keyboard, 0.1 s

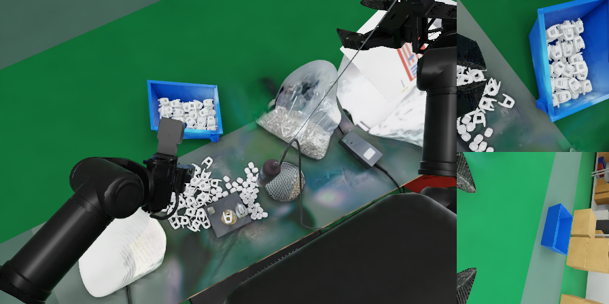R 274 744 502, -63 56 54, 65 1 76, 95. L -120 884 159, 6 95 31, 98 0 -19, 17. Camera 981, 0 98 22, 100 0 0

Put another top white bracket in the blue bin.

L> d2 f2 s3 k2 e2 l2 z12
